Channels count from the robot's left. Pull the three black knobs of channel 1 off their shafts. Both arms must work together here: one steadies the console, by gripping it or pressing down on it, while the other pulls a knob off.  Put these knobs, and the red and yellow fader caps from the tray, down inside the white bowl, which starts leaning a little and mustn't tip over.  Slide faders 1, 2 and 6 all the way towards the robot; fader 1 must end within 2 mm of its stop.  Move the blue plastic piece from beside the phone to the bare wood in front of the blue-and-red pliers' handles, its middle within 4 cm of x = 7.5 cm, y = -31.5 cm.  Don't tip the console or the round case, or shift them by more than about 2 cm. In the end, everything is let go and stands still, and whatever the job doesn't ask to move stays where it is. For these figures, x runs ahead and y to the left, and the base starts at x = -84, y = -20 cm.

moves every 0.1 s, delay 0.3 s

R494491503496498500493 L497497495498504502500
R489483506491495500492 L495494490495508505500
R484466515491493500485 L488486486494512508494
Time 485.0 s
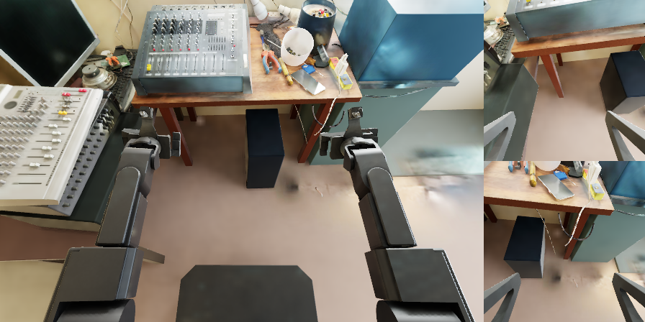C559 R575629349509553584599484500099e581605232 L439630350491554584599514501099e431605233

R486455520492493498490 L490485482493514508495
R486455519492493498485 L489483481493515509494
R485461515490492499489 L492484481493515508500
R485464514489492499484 L490484481493515509494
R487463515490493498490 L491485481492516509500
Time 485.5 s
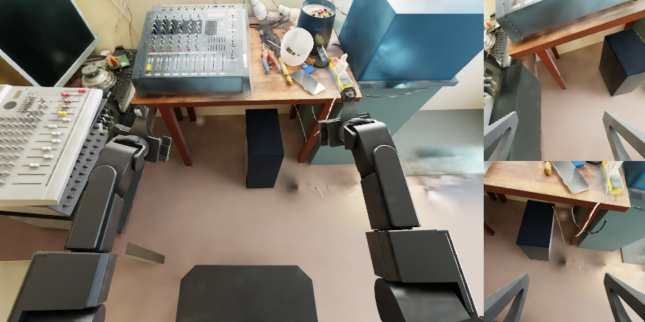C559 R568621352502570572598486512078e582603242 L435626345500563578595524481093e420601231

R486463516490493499485 L491485481492515509495
R485466515489493499490 L491484482493515509500
R484468515488493499484 L492483483493516509495
R481471514487493500490 L491482483493516509500
R479470514487493500485e572413558 L491481485493515509494
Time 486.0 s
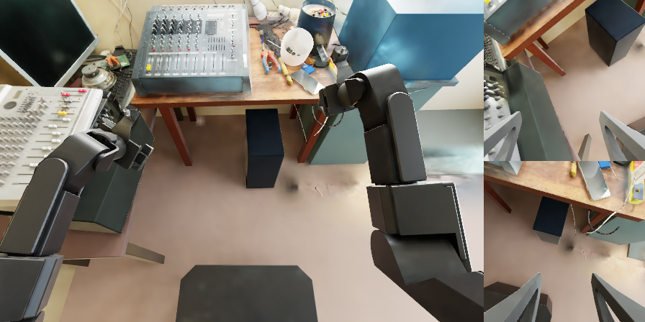C559 R559604357494584554595489528051e584594262 L429620336509575566581533452085e402591230

R505472513488492488490e563402555 L491479487494515509500
R506475514491495491488 L492480487494516509494
R495483510491495495494 L491480486493516509500
R496497502493498498500e505467516 L491480487493515509495
R509501504499502496500 L490481487494515510500
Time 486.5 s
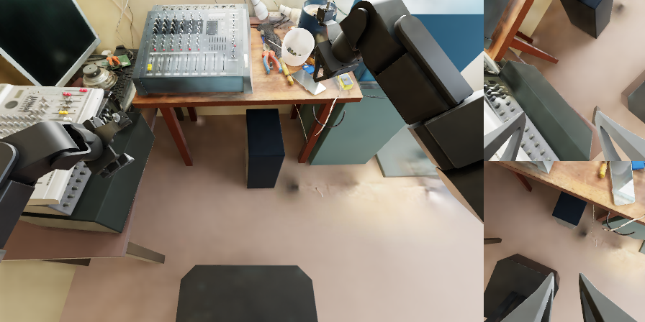C559 R549588363486594532591499542025e602565285 L425614326513586550558535426076e387577231

R512501501 L491482486494516509495
R507501501e508484502 L492483485493515508500
R505501500e509480503 L495488493496508506500
R510497502501500497500 L497490494497508505500
R505497502 L499491490496510504500
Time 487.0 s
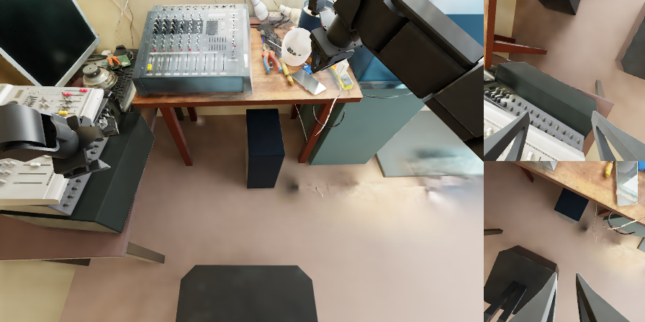C559 R546586364486596525589501545020e604551292 L419607317510594534529530409067e377562236

Re505482504 L494488492497508505500e489474507
Re506478505 L496489495498506504500e491476507
R505499500 L498491495498506503493
L502493495497506502493
R497503498e502483504 L500493495497506502500
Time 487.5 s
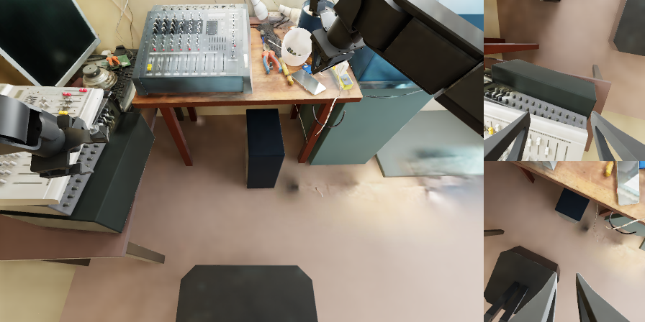C559 R547586364487596525589501545020e606546293 L415603313505597526513525404066e373553239

R497503498e503478505 L498492496498505503500
R503497501 L497493495498504503500e495482504
R501497500 L499495497499504501500e495483504
R499503499 L499495499
R499503499e501489502 L501497501
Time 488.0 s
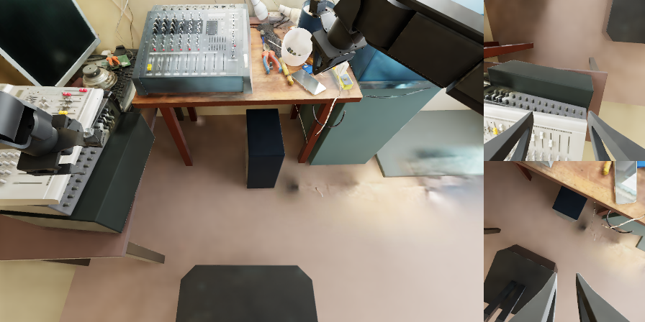C559 R548586364488596525589499545020e607539295 L415601310503598520504520402059e371547241

Re501489502 L501498501
R503498502 L501498501
L501498501
L501498501
L501498501
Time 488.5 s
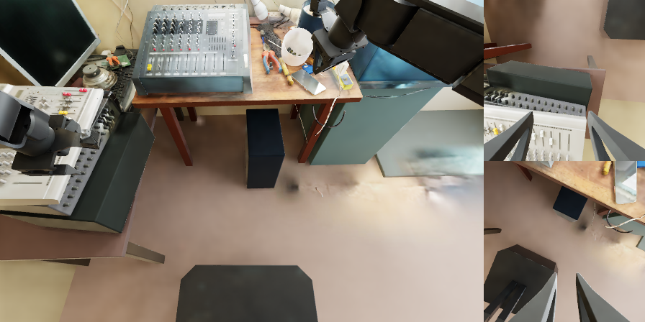C559 R548586364488596525589500545020e608537295 L414600309502598519501519402059e370543241

hold
hold
hold
hold
hold
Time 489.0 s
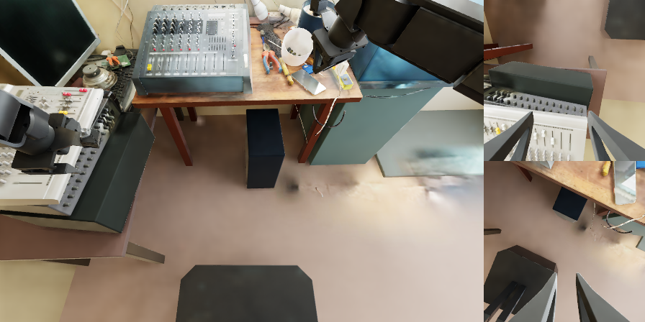C559 R548586364488596525589500545020e608536296 L414599310503598520501520402059e370543242

B505499500
B509497500
B514496500
B518495500
B520494500
B520494500
B520494500
B520493500
B520493500
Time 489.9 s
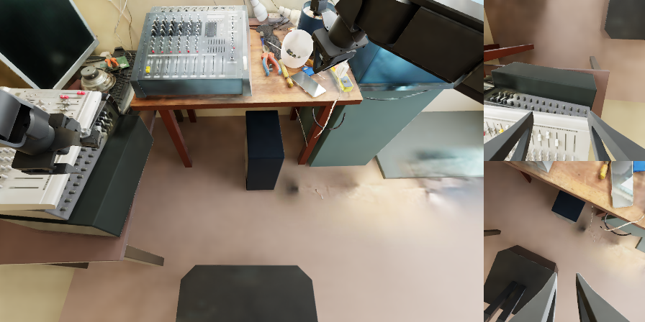C560 R549592363488596525589500546020e609542295 L416605307502598520502520402059e372549239

B520493500
B520493500
B520494500
B520494500
B520494500
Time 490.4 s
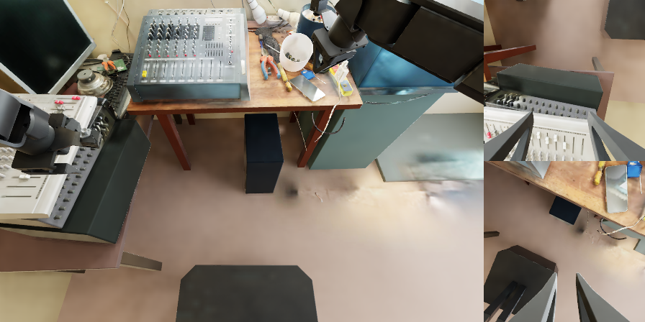C560 R548587364487596525589500546020e608537296 L415600307502598520502520402059e372544238

B520494500
B520493500
B520493499
B520493500
B520493500
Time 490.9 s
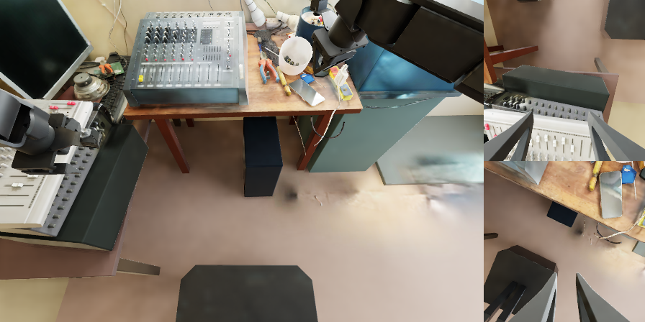C560 R551587361488596525590500544020e611537292 L417600307503598520500520402059e372544240

B520494499
B520494500
B520494500
B520493500
B520493499
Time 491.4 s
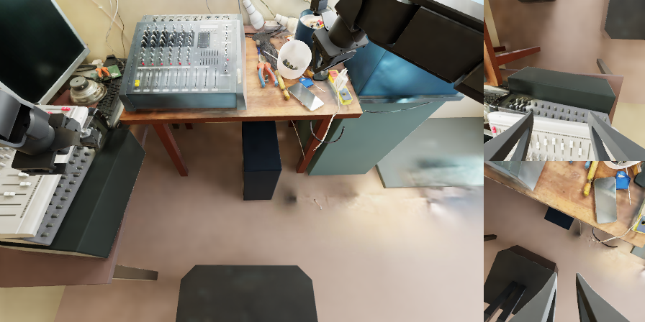C559 R544587371487596524588500547020e606537304 L412600313502598520504520402059e370545243

B520493499
B520493500
B520494500
B520494500
B520494500
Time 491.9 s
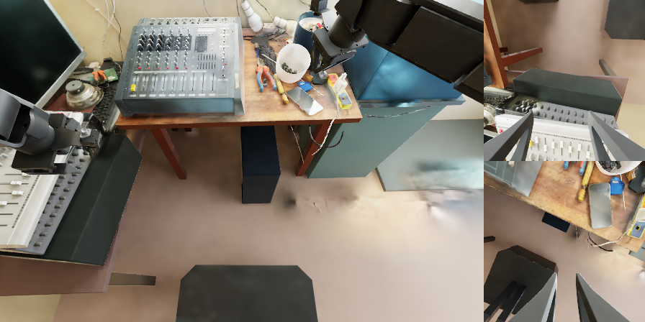C561 R546584364488596525590500544020e606535295 L412598310503598520500520402059e368542242

B520494499
B520493500
B520493500
B520493499
B520493500
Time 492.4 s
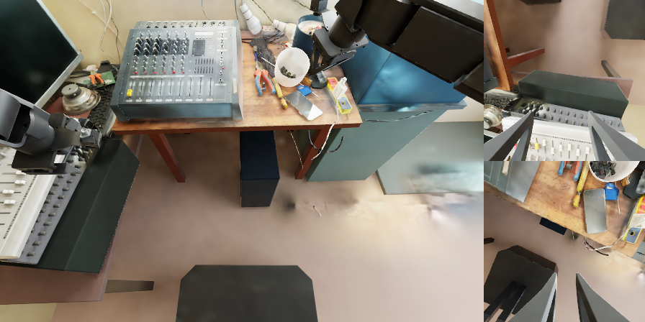C561 R546590364487596525589500546020e607540297 L414603308502598520502520402059e370548239

B520494500
B520494499
B520494500
B520493500
B520493499
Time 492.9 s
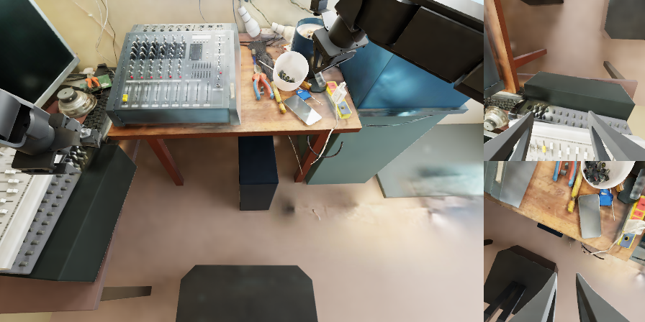C560 R549587368488596525589500545020e609537300 L416600313502598520501520402059e372544244

B520493499
B520493500
B520494500
B520494499
B520494499
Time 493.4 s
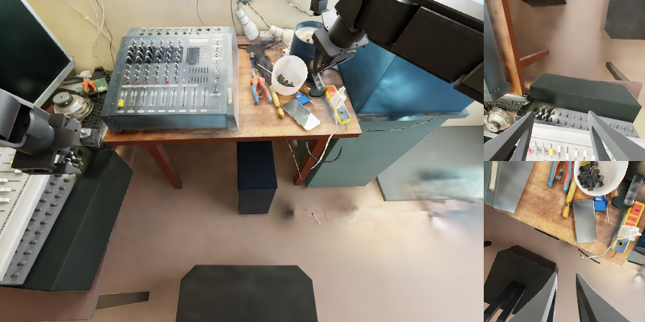C559 R543589366488596525589500546020e603539297 L410603310502598520502520402059e366547241

B520494500
B520493500
B520493499
B520493500
B520493500
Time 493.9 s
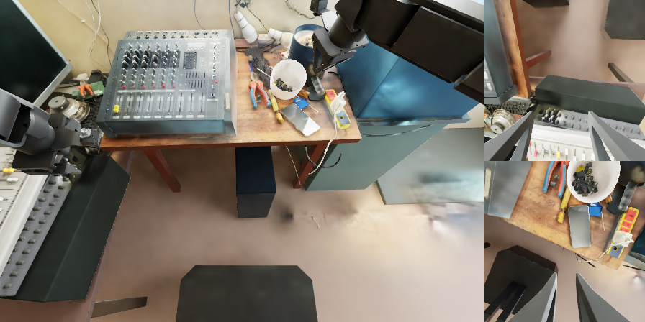C560 R548585365487596525589500546020e609536297 L415599308502598520502520402059e372543239

B520494499
B520494499
B520494500
B520493500
B520493500
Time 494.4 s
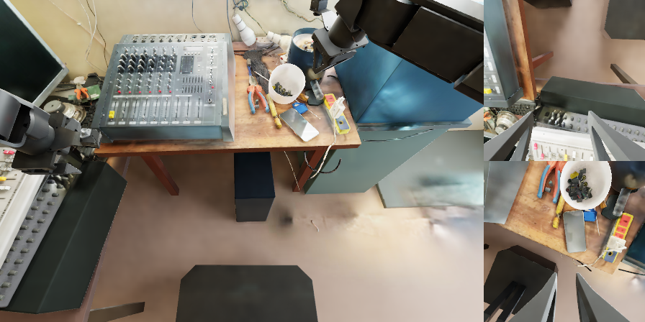C559 R548586365488596525590500544020e607536296 L414599311503598520500520402059e370543243

B520493499
B520493499
B520494500
B520494500
B520494500
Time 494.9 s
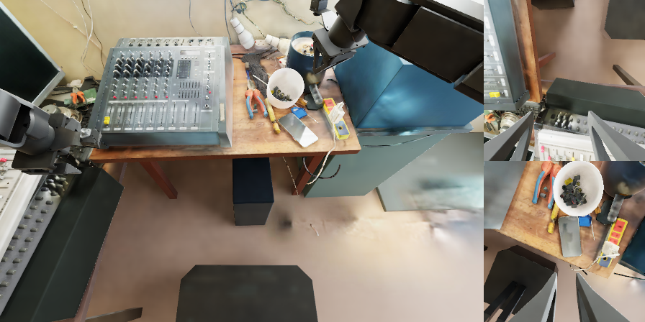C560 R549589367488596525589500545020e609540298 L416603311502598520502520402059e372547242

B520494500
B520493500
B520493499
B520493499
B520493500
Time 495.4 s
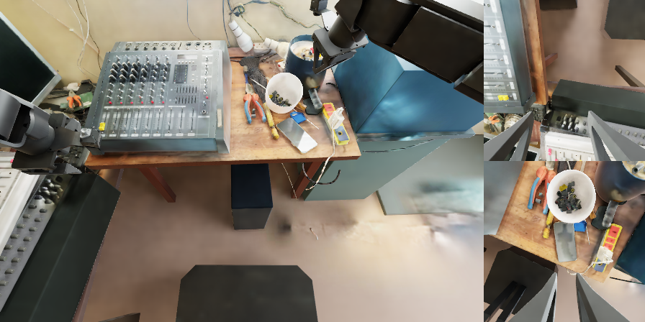C560 R546587364487596525589500546020e606537296 L413600308502598520502520402059e369544239

B520494500
B520494499
B520494500
B520494500
B520493499
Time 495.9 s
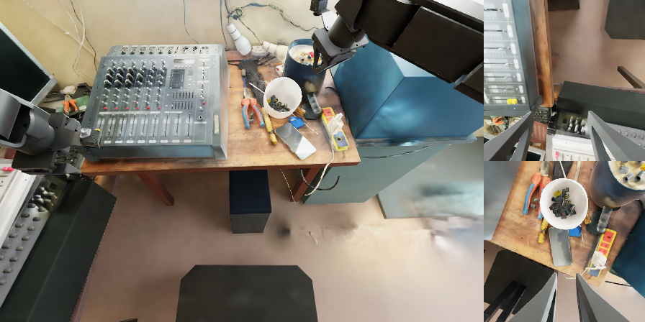C559 R544586366488596525589500545020e604536297 L411599311502598520501520402059e367543242

B520493500
B520493500
B520493499
B520494499
B520494500
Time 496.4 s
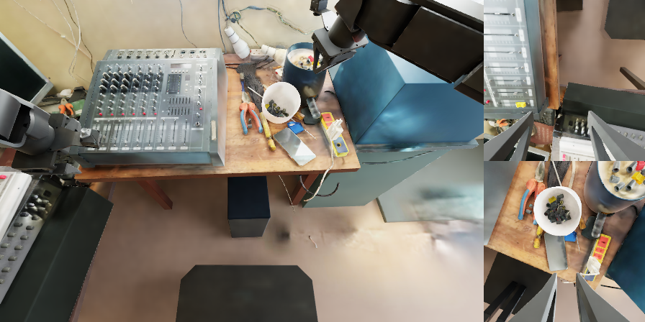C560 R547590365487596525589500546020e608540297 L414603308502598520502520402059e371547239

B520494500
B520493499
B520493499
B520493500
B520493500
